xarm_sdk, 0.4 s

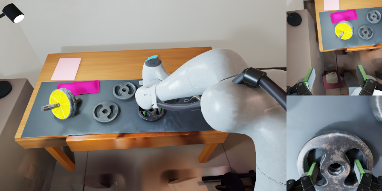R 573 -40 5, -2 -1 -100, 26 -97 0, 77. L 347 512 517, 46 -3 -89, -2 -100 2, 88. Camera -2 -2 859, 63 1 -78, 0 -100 -1
right.set_servo_cartesian([572.8, -39.6, 5.4, 179.9, 0.9, 15.1])
right.set_gripper_position(752)
left.set_servo_cartesian([347.2, 511.7, 516.7, 178.6, -27.1, -0.3])
left.set_gripper_position(850)

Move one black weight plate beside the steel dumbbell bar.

right.set_servo_cartesian([575.7, -37.8, 5.4, 180.1, 0.1, 15.0])
right.set_gripper_position(714)
